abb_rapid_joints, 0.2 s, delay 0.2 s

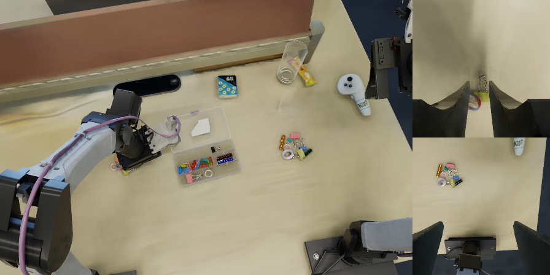R joints -12 86 110 -88 -4 -9, 272 -359 317, 44 -1 -90, -3 -100 0, 87. L joints -22 105 65 -41 12 55, 307 182 30, 6 -25 -97, -98 -22 -1, 23. Camera 3 43 868, 38 -6 -92, -16 -99 0
T_ROB_R: MoveAbsJ [-11.8,85.8,110.0,-88.1,-4.5,-9.0], vmax, fine, tool0;
T_ROB_R: g_MoveTo 87.0;
T_ROB_L: MoveAbsJ [-21.7,105.0,65.1,-41.3,11.8,54.8], vmax, fine, tool0;
T_ROB_L: g_MoveTo 23.4;

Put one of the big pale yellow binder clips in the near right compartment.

T_ROB_L: MoveAbsJ [-22.1,107.6,65.1,-40.8,11.4,54.5], vmax, fine, tool0;
